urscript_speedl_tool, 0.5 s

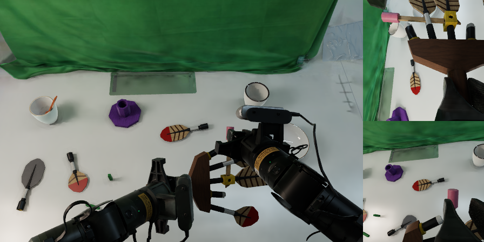R 127 549 295, -21 65 73, 97 21 9, 26. L 5 619 207, 52 68 52, 5 57 -82, 22. Camera 824, 1 86 51, 100 -2 0

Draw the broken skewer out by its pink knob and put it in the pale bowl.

speedl(in_tool([0.008, 0.002, 0.071, 0.01, 0.00, 0.00]), a=5) # right
rq_move(191) # right
speedl(in_tool([0.000, 0.000, 0.000, 0.00, 0.00, 0.00]), a=5) # left
rq_move(255) # left
